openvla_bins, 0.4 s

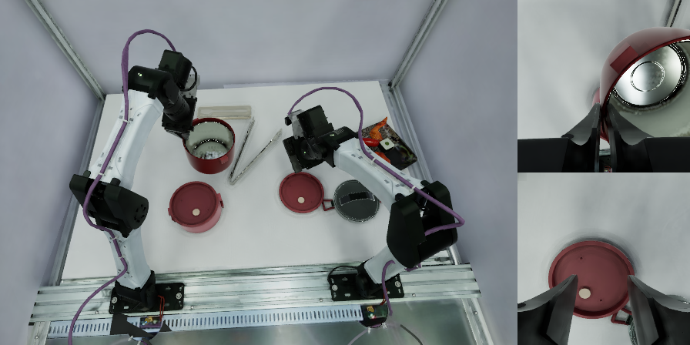R 131 -31 881, -22 1 98, 90 -39 20, 54. L -205 -108 809, 3 13 99, 99 15 -5, 9. Camera 876, -1 -47 -88

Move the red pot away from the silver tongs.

128 128 128 128 128 128 154 183 177 105 132 132 129 0
